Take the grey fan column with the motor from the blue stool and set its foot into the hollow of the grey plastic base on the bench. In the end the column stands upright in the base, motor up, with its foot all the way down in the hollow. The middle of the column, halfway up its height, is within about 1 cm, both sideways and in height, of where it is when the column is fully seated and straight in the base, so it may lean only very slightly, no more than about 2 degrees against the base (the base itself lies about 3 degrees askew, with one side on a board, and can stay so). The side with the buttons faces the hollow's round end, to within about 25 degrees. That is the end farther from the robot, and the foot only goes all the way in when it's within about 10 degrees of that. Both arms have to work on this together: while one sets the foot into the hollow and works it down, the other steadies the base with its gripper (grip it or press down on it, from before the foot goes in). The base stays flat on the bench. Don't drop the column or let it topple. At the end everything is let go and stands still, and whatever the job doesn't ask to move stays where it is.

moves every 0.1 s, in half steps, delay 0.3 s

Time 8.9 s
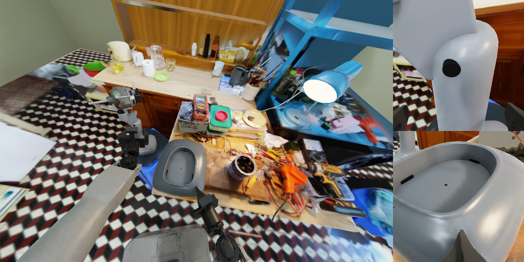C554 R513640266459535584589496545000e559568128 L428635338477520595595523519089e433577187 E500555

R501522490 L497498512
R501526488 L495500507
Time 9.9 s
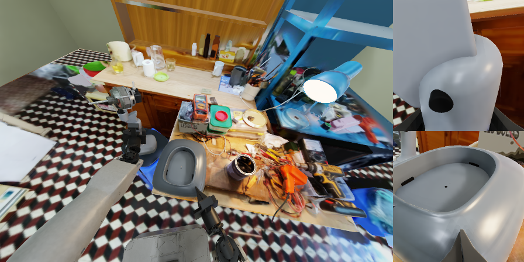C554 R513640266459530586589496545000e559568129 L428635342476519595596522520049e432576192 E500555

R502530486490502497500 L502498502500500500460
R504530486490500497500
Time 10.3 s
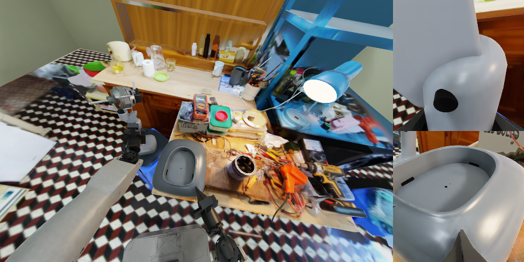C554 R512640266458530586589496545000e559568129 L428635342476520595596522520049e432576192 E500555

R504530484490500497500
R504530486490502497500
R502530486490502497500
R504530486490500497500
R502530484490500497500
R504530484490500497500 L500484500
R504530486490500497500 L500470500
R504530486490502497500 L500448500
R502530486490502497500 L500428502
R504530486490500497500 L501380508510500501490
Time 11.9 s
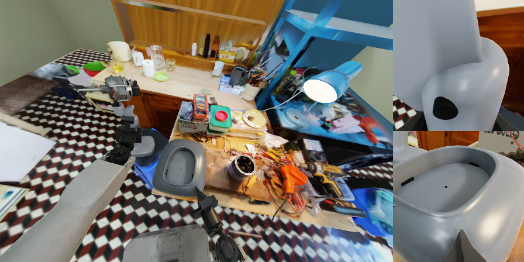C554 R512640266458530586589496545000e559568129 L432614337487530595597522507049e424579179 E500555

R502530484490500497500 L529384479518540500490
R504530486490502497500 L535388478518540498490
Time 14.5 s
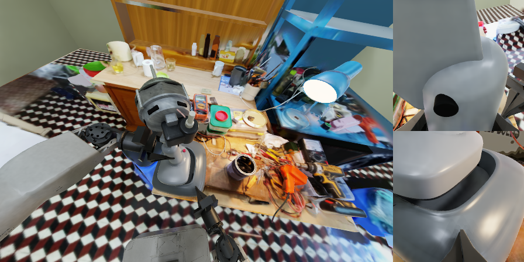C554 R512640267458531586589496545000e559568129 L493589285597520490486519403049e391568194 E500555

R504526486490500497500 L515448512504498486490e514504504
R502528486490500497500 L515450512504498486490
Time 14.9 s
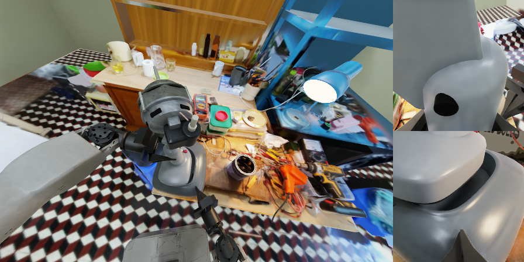C554 R512640267458531586589496545000e559568129 L493589285597520489485519403049e392568194 E500555

R504526486490502497500 L509464511505498491490
R504528486490500497500 L503480508
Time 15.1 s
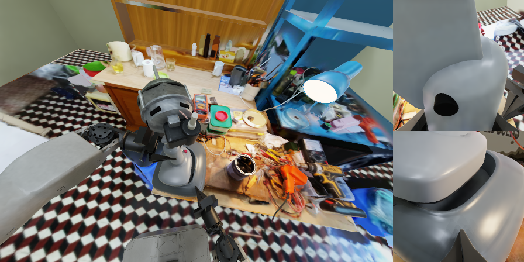C554 R512640267458531586589496545000e559568129 L494588285598518489486519403049e392568194 E500555

R502528486490500497500 L500494504
R504526486490502497500
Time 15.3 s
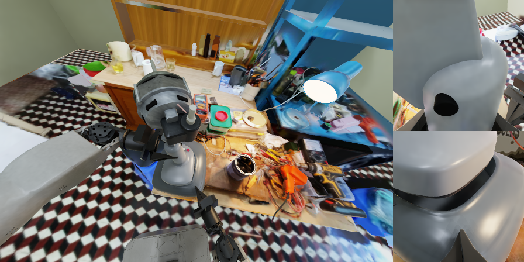C554 R512640267458531586589496545000e559568129 L495584286598515490487521403049e393568194 E500555

R504528486490502497500
R504528486490500497500
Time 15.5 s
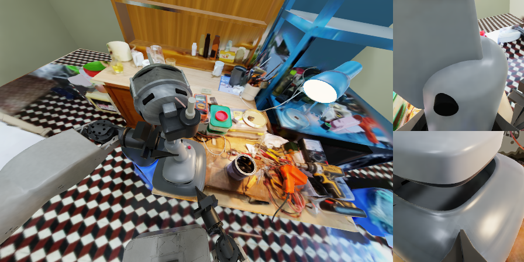C554 R512640267458531586589496545000e559568129 L495583287599514491488522403049e393568195 E500555

R502528486490500497500 L498508500500502502490
R504528486490500497500 L498514502
R504528486490500497500 L498518504498502502490
R504526486490502497500 L500518504498502502490
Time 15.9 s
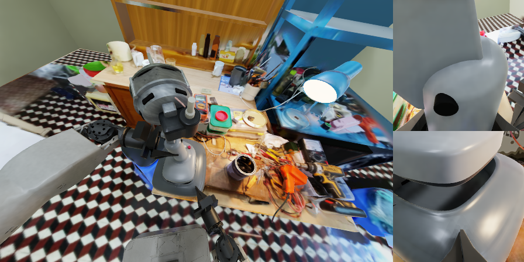C554 R512640267458531586589496545000e559568129 L495583286598514490487522403049e393568195 E500555

R502526486490502497500 L504516500
R504528486490500497500 L506516501
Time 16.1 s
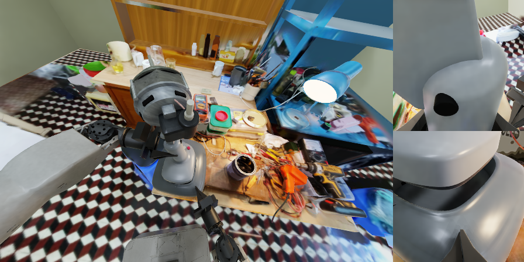C554 R512640267458531586589496545000e559568129 L494585287598515490487521403049e393568195 E500555

R502528486492500497500 L506510501
R504528486492500497500 L504514500
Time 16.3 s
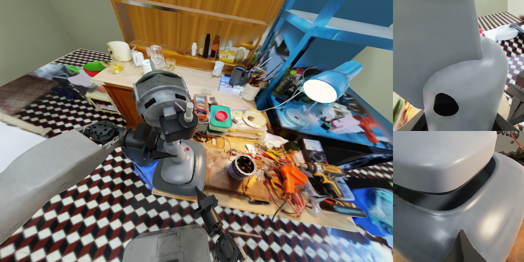C554 R512640267458531586589496545000e559568129 L494587287598516489486520403049e394568195 E500555

R504528486490500497500 L502516500
R504528486490502497500 L502514500
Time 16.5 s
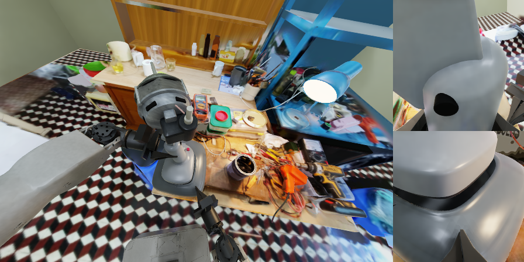C554 R512640267458531586589496545000e559568129 L494588287598516489486520403049e394568195 E500555

R502528486490502497500 L504516498
R504526486490500497500 L504518498
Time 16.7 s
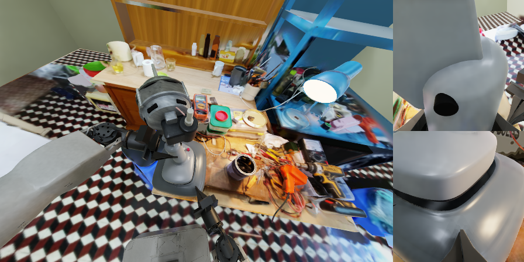C554 R512640267458530586589496545000e559568129 L494589287598515489486520403049e395569195 E500555

R504528486490500497500 L504514498
R504528486490502497500 L504514497
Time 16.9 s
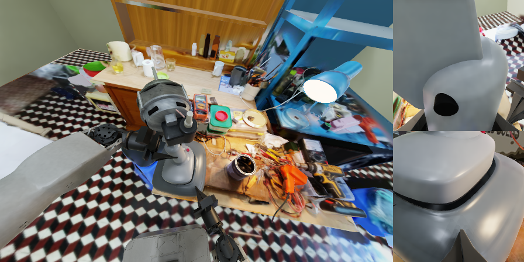C554 R512640267458530586589496545000e559568129 L494591287598516489486520403049e395569196 E500555

R502526486490502497500 L504518497
R504528486490500497500 L504514498
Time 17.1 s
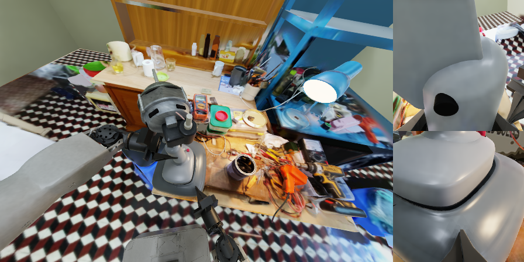C554 R512640267458530586589496545000e559568129 L494592287598516489486520403049e395569196 E500555

R502528486490500497500 L504518497
R504528486490502497500 L504520497
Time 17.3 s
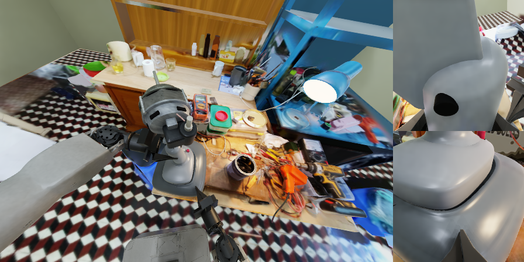C554 R512640267458530586589496545000e559568129 L494593287598515489486521403049e396569196 E500555

R504528486490502497500 L504516497
R502528486490500497500 L504518497
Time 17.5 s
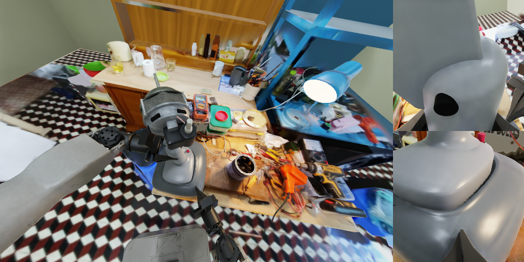C554 R512640267458530586589496545000e559568129 L494594287598516489486520403049e396569196 E500555

R502528486490500497500 L504520497
R504528486490502497500 L504516497
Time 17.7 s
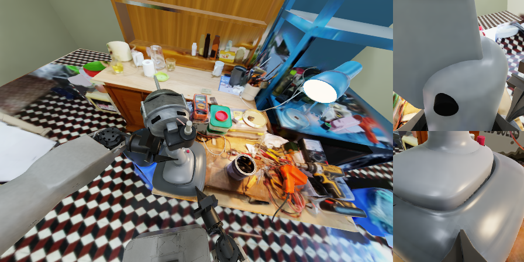C554 R512640267458530586589496545000e559568129 L494596287598516489486520403049e397569196 E500555

R504528486490500497500 L505514495
R504526486490500497500 L503520494
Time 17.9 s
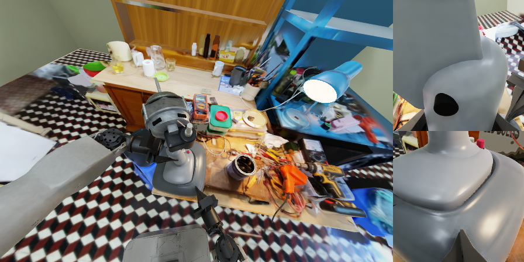C554 R512640267458530586589496545000e559568129 L494597287598515489486521403049e397569196 E500555

R504526486490502497500 L503522494
R502526486490502497500 L503526492
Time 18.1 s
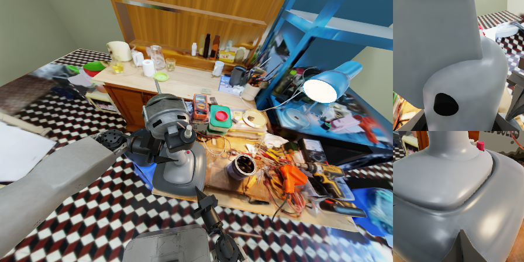C554 R512640267458530586589496545000e559568129 L495597287598515489486521403049e397569196 E500555

R504526486490500497500 L501530494
R502526486492500497500 L499534492
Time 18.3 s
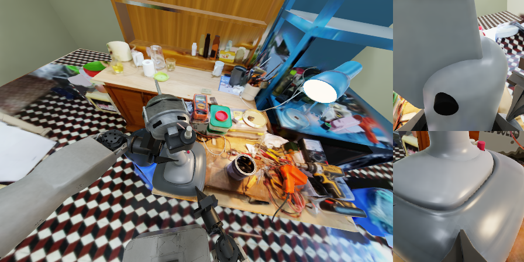C554 R512640267458531586589496545000e559568129 L495597287598514489486522403049e398570196 E500555

R504526486492500497500 L499532492
R504526486492500497500 L499532492499500506490
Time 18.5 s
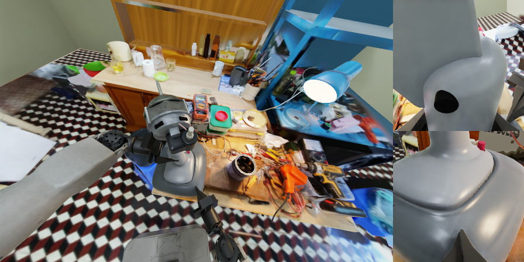C554 R512640267458531586589496545000e559568129 L495598287598513488486522403049e398570196 E500555

R504526486492500497500 L499532492499500506490
R502526486490502497500 L499532492497500506490
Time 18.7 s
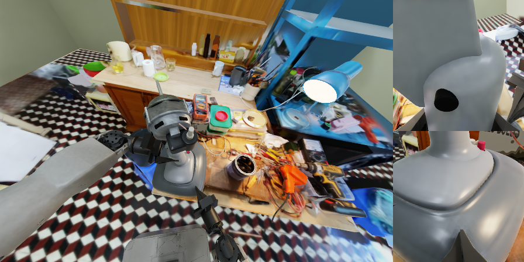C554 R512640267458531586589496545000e559568129 L495597287598513488486522403049e398570196 E500555

R502526486490502497500 L499532494497500508490
R504526486490500497500 L499532494499500508490
R502526486492500497500 L499530494499500506490
R504526486492500497500 L499530492497500506490
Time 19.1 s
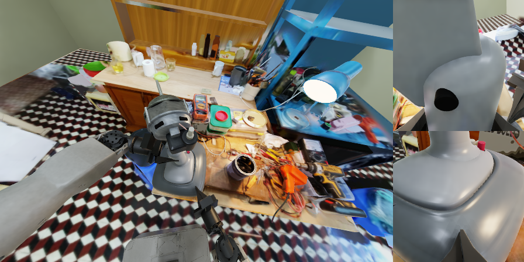C554 R512640267458531586589496545000e559568129 L495598287599512488486522403049e398570196 E500555

R504526486492500497500 L499530494499500508490
R504526486492500497500 L499530494499500508540
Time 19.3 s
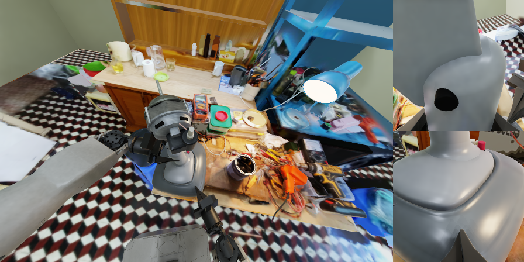C554 R512640267458531586589496545000e559568129 L495598287599512488485522404049e398570196 E500555

R502526486492502497500 L499530494499498508540
R502526486490500497500 L497532490497500508537
R502526486490500497500 L490536479495504509517
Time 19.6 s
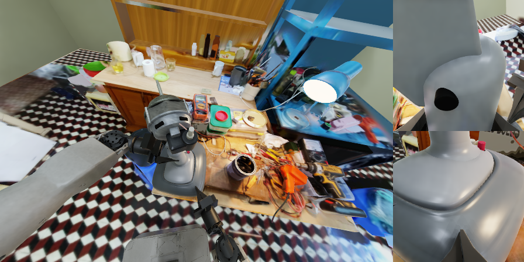C554 R512640267458531586589496545000e559568129 L495597288599512488486523404052e399570197 E500555

R504526486490500497500 L490528487495502507500
R504526486492500497500 L493518491
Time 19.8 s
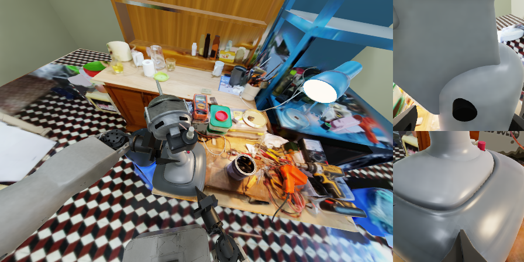C554 R512640267458531586589496545000e559568129 L497596289599512490488525404086e399570197 E500555

R502526486492500497500 L497510496
R502526486490502497500 L498506496
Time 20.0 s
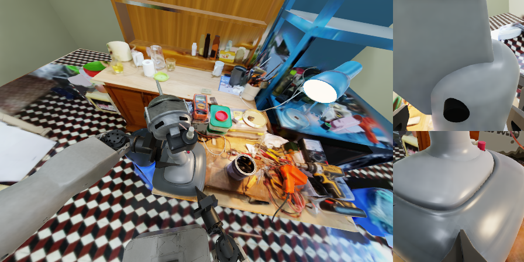C554 R512640267458531586589496545000e559568129 L496598288599513490487523404088e399570196 E500555

R504504482490502497500 L476496499
R507482479490500497500 L455488503
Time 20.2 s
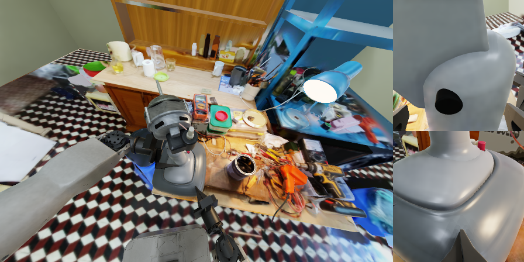C554 R512640267458531586589496545000e559568129 L496599288599513489487523404088e399570196 E500555

R517448456 L418476510
R525420441 L391466517
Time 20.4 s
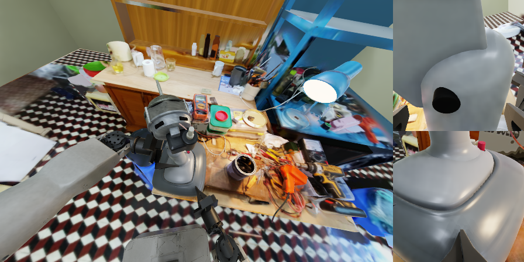C554 R513641266459533585589496545000e559568128 L496599287598514489486522404088e398570196 E500555

R532430431 L393466517
R533456427 L406472515
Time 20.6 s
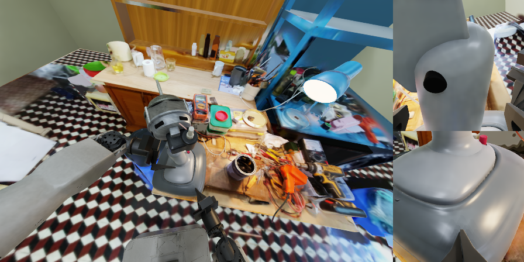C554 R512637263459535584589497545000e561565124 L489598287598514488485521403088e395569195 E500555

R523478440 L438478511
R517486456 L459484507
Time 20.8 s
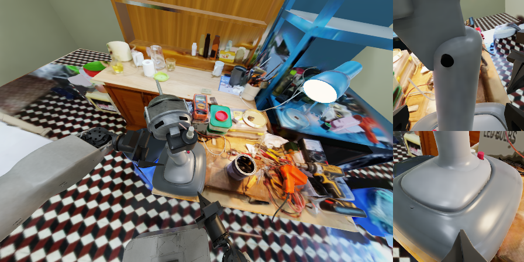C554 R516628257459534585589497545000e564560117 L478595289598514489486521403088e389567194 E500555

R508490481 L486488502
R504492497 L496492502
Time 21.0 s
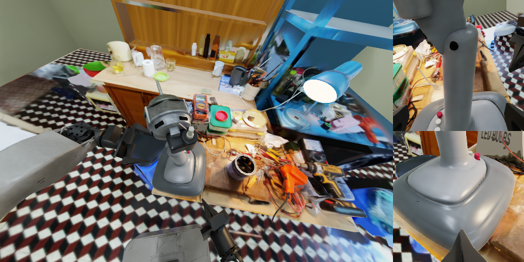C554 R518626250459536584589497545000e567556112 L469593290598516490487521403088e385565194 E500555

L500494502
L502494502
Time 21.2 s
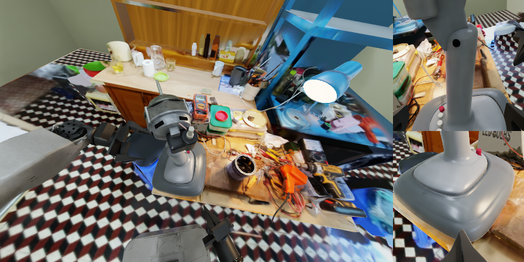C554 R519625248459536584589497545000e568554110 L467592290598515489486521403088e383564194 E500555

L502496502
L502496500
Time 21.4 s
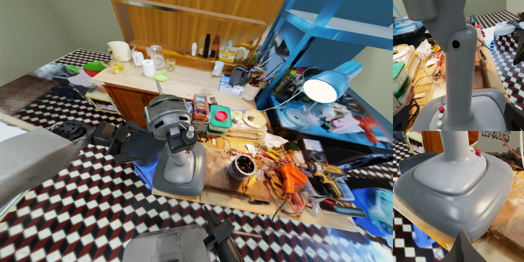C554 R519625248459536584589497545000e568553110 L467592290598515489486521403088e383564194 E500555

hold
hold
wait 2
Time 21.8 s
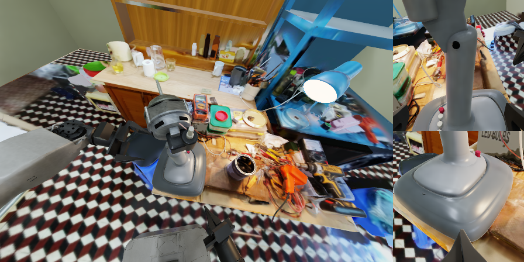C554 R519625248459536584589497545000e568553110 L468591290598515489486522403088e383564194 E500555

hold
hold
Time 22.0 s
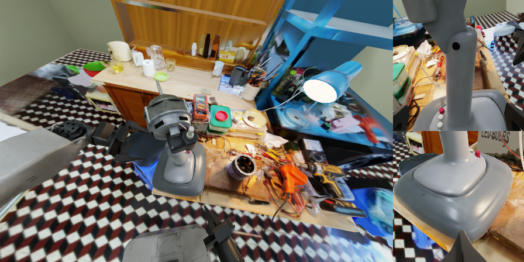C554 R519625248459536584589497545000e568553110 L468591290598515489486522403088e383564194 E500555

hold
hold
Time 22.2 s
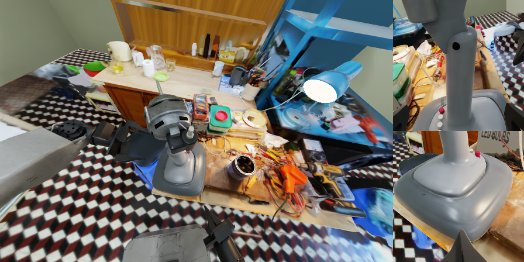C554 R520625248459536584589497545000e568553110 L468591290598515489486522403088e383564194 E500555

hold
hold
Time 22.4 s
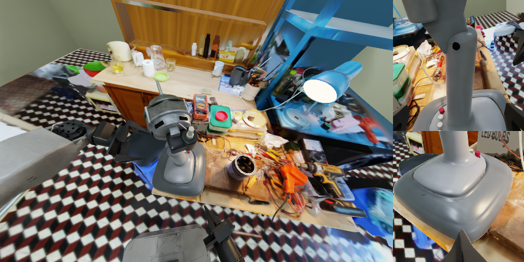C554 R519625248459536584589497545000e568553110 L468591290598515489486522403088e383564194 E500555

hold
hold
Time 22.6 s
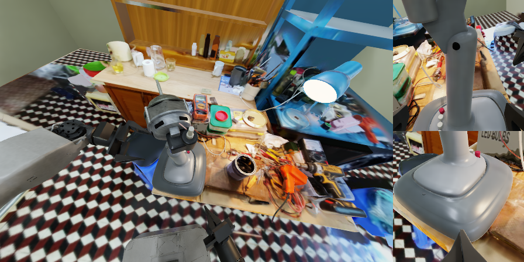C554 R519625248459536584589497545000e568553110 L468591290598515489486522403088e383564194 E500555

hold
hold
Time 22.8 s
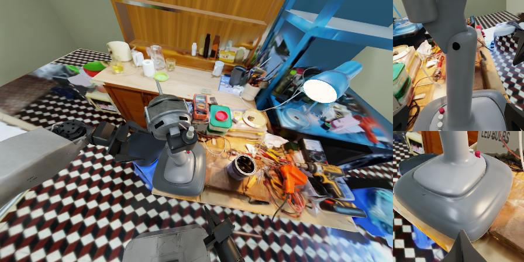C554 R520625248459536584589497545000e568553110 L468591290598515489486522403088e383564194 E500555

done
